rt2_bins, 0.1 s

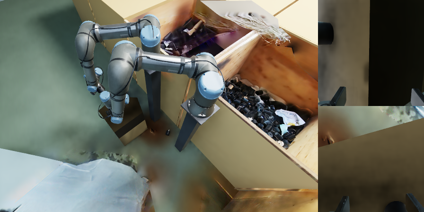R -371 276 511, 3 -2 -100, -97 22 -3, 76. L -340 502 434, 13 -74 -67, -11 66 -75, 88. Camera -449 -400 1674, 31 38 -87, 78 -63 0

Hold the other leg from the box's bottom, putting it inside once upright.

0 123 141 133 129 129 130 34 128 128 128 128 128 128 0
